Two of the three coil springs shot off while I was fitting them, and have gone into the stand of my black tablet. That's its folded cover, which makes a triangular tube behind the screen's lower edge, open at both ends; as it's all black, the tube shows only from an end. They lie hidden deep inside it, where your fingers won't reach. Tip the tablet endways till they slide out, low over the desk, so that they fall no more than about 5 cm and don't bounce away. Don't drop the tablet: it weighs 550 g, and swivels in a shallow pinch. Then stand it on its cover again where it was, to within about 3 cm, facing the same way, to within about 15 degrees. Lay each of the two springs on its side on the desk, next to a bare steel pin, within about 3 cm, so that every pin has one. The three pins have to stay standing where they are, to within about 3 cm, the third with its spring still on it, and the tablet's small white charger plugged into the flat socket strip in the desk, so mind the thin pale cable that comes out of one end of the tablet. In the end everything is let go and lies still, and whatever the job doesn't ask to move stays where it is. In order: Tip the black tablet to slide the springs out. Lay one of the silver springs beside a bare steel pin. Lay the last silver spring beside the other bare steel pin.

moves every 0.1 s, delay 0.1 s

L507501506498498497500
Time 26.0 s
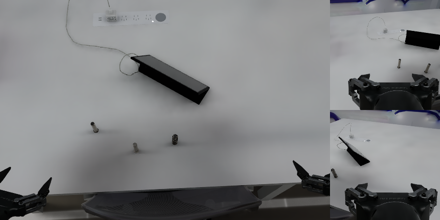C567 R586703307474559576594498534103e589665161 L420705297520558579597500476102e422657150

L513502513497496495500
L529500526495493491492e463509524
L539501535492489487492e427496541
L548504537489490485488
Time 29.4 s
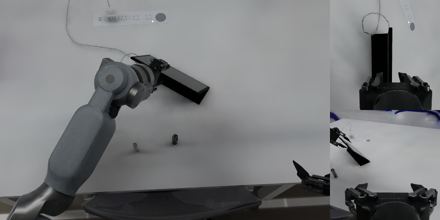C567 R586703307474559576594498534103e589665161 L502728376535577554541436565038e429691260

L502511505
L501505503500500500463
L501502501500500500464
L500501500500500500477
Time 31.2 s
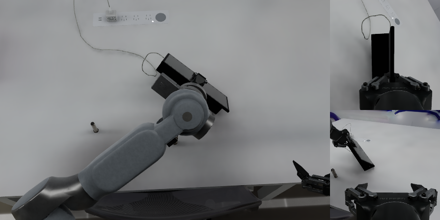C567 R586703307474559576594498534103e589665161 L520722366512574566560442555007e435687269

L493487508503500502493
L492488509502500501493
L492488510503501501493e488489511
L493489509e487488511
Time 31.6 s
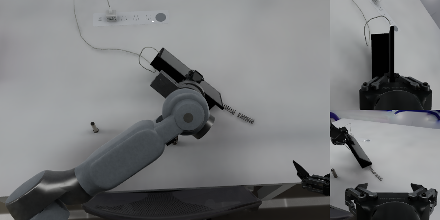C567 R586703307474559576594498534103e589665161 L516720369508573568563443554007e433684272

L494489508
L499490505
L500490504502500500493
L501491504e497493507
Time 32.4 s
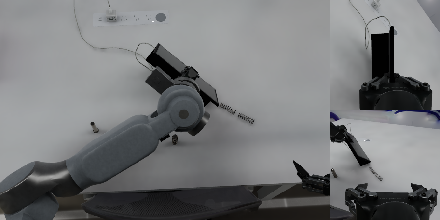C567 R586703307474559576594498534103e589665161 L513718371507572569563443553007e428680275

L502494503
L501496502
L501497501
hold
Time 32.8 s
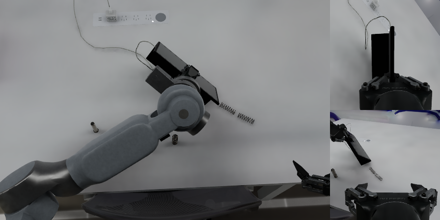C567 R586703307474559576594498534103e589665161 L514717371508571570563443552007e428680276

hold
hold
hold
L497502505498500497493
L494504511496500494493
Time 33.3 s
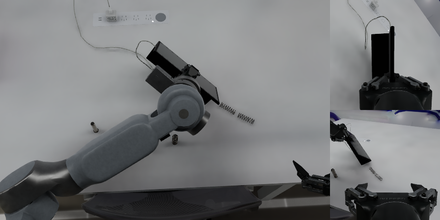C567 R586703307474559576594498534103e589665161 L514717371509572569563442552007e428680276

L485513520493499490493
L481521523490499486493
L479525520490499486493
L481526516490499488493
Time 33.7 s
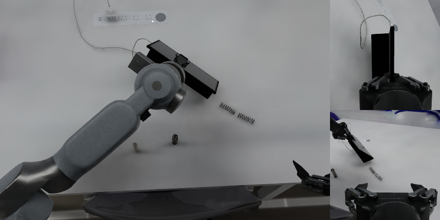C567 R586703307474559576594498534103e589665161 L511720379522575562553437557007e425680274

L487524510491499490493
L489520508493499492493
L492516504495499495493
L493513502497499497493
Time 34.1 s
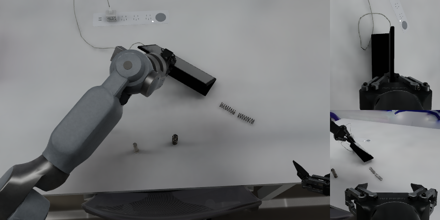C567 R586703307474559576594498534103e589665161 L507726383533577555543436564007e424681272

L497508500
L498505499
L499504498
L500503498
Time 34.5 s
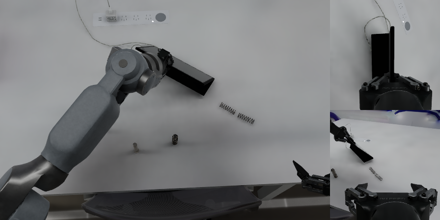C567 R586703307474559576594498534103e589665161 L506728384534577554542436565007e424681272

L500503498
L499503499
L499502499
hold
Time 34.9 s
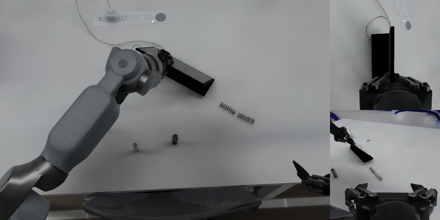C567 R586703307474559576594498534103e589665161 L506728384534577553542437565007e423681272

hold
hold
L498501497
L497501494
L495501489
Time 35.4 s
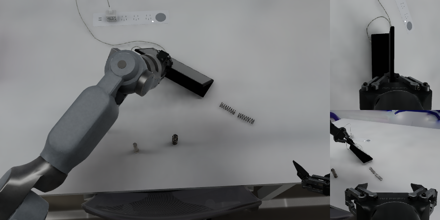C567 R586703307474559576594498534103e589665161 L505729383534578553542437565007e423681271

L494500486501500501493
L496503489
L500504494
L502503498
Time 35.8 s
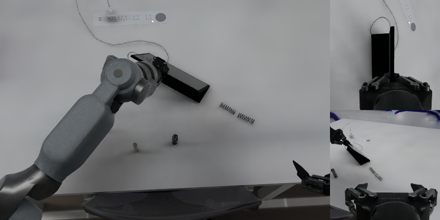C567 R586703307474559576594498534103e589665161 L503731379533578554542437565007e420682268

L500502499
L500500499500501500533
L500501499500501500533
L500501499500500500526
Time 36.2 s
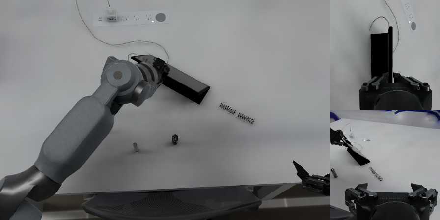C567 R586703307474559576594498534103e589665161 L503731379534577554542436565022e420683267

L499504498499500501508
L499504498
L500503498
L500502499
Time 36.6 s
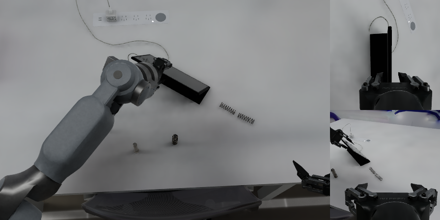C567 R586703307474559576594498534103e589665161 L503731379534577554542436565038e419683267

hold
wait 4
R499503503499498500500 L496492494
R497506506499496499500 L492483488
R495513513498492498489 L487465478
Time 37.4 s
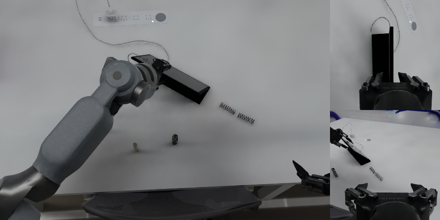C567 R585703308473560575594498535103e592665163 L502730377533578553543438565038e418682266

R492518518497489497489e549497526 L483452469
R493520521496488497484e556494533 L475450465503502501500
R492522520495487497490 L468455462504504502500e463491473
R492522521495488497486 L455470460506506506500e455487462
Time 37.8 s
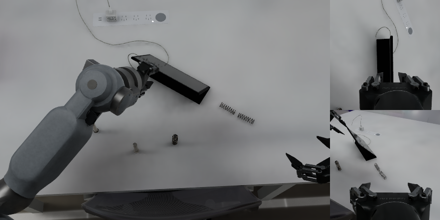C567 R582710315464564568587497549088e609665174 L491714364532578553545438564038e405679259

R493521521496488497490 L447480462508508509500
R493521521496487497486e542488545 L444487460507509510507
R494522521496488496490e542484548 L445487461507510509507
R494522521496488496486 L444487461508510509507
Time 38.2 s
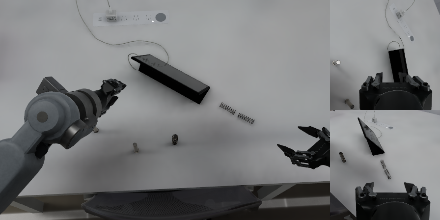C567 R579718323455569556576497564072e624663191 L468707348528577557559439553042e385666241

R493522521496487497490 L443488461508509510500e453427440
R495521522496487496486 L444489460507509511505e457386451
R496521522496488496490 L445490460506509511500
R495520522496489497486e511496550 L446490461506509511505
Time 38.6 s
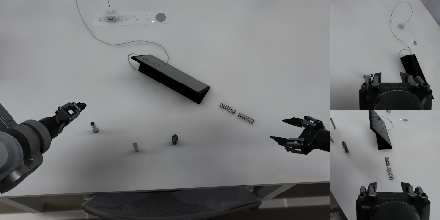C567 R575727331449575543563497578057e634660211 L445703334526574563572442538049e367628220

R495519521496489497490e505500547 L432493455506509513500e540329513
R497516518497491497490 L430493458505507513500e542389497
R497512516498493498494 L447495468503504509500
R496509510498495499494 L473497480502503504500
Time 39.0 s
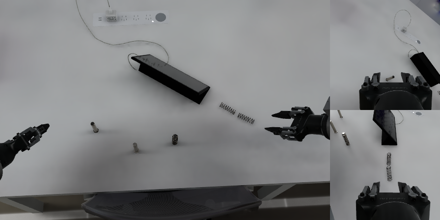C567 R573734338447579532550499586043e636661228 L422700319523572566584451524052e376571224

R498505508499497499500 L481498489502501503500
R499503504 L491498496
R499501502 L497499499
hold
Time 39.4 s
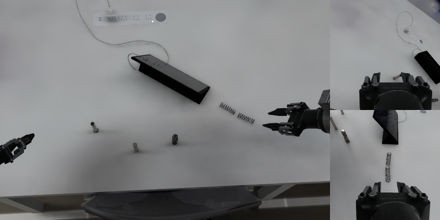C567 R572736341447580529547500588039e634663233 L416699314522571567586454521052e379565223

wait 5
R497505501
R494509503
R488518507
R484524510
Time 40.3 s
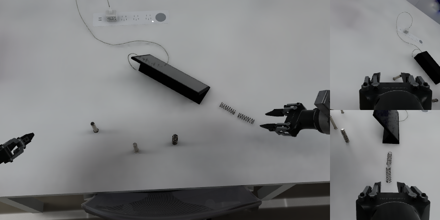C567 R570739342447580528547500588039e633665234 L416699315522571567586454521052e380565223

R483523508
R486519507
R492513506
R495508504
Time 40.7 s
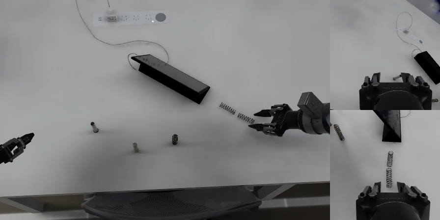C567 R564747345447580528547500588039e628670238 L416699315522571567586454521052e380565223

R499503503500500500462
R499501502500500500462
R500500501500500500474
R500500500500500500486
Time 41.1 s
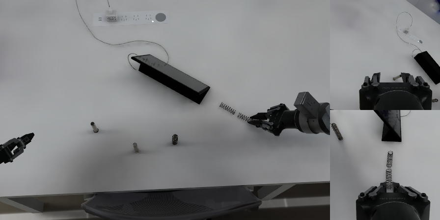C567 R564749346447580528547500588015e627671239 L416699315522571567586454521052e380565223

R500500500500500500486
R500500500500500500486
R502491499
R503482498
R500462495
R496450491
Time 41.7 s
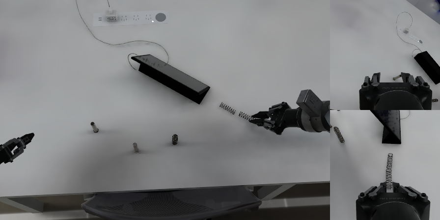C567 R564744345447580528547501588015e628670238 L416699315522571567586454521052e380565223

R474459485
R454476478
R439488472
R437492473
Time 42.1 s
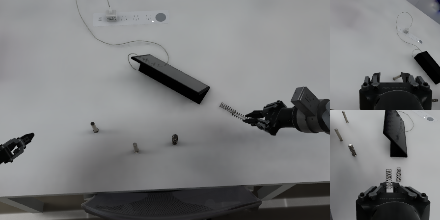C567 R553731339448580529548500588015e632666237 L416699315522571567586454521052e380565223

R437495473
R443496472
R447497472500498498490
R444496471
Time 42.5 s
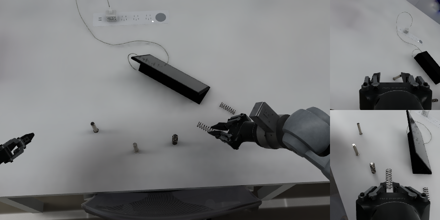C567 R528729329446579529549501587015e635658247 L416699315522571567586454521052e380565223

R443495473
R440495473
R440495473
R440495472e466506549
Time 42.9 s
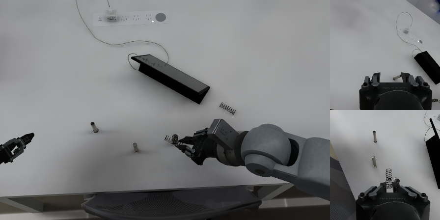C567 R505728319447580529549500587015e629653266 L416699315522571567586454521052e380565223

R448509478e464513539
R456524484
R476535493
R489537498
